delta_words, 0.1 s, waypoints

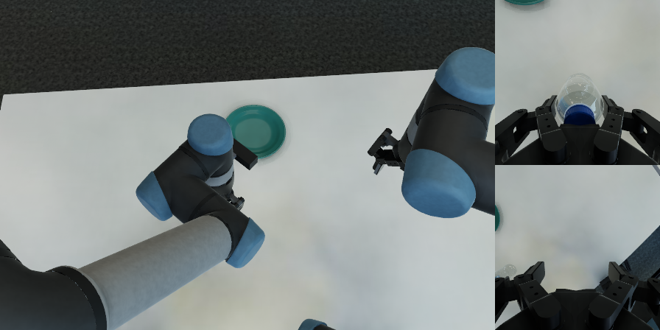R 262 704 329, 0 100 -2, 75 -2 -66, 85. L -68 944 402, -1 100 0, 75 0 -66, 58. Camera 1053, 0 89 46, 100 0 0

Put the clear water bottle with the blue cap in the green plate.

R right 0 L right 2 up 55 away 2 tipright 1 close 40
